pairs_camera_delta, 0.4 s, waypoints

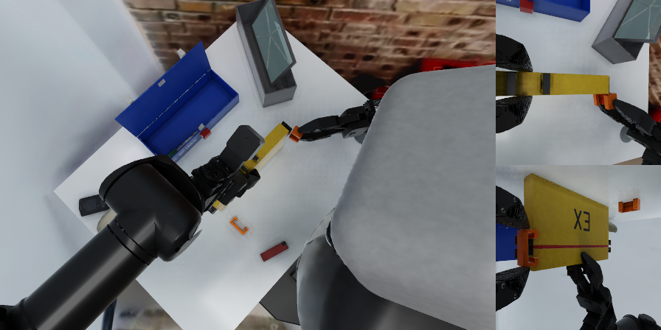R 128 -78 763, -98 20 -5, 1 -19 -98, 50. L 0 3 725, 35 -19 92, 73 67 -14, 30. Camera 854, 0 -19 -98

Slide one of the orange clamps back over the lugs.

R: position x=-7 y=+2 z=+0 rotation rx=+0.2 ry=+1.0 rz=+5.0 grip=-41 | L: position x=-1 y=+0 z=+0 rotation rx=+0.0 ry=-0.1 rz=+0.0 grip=-30
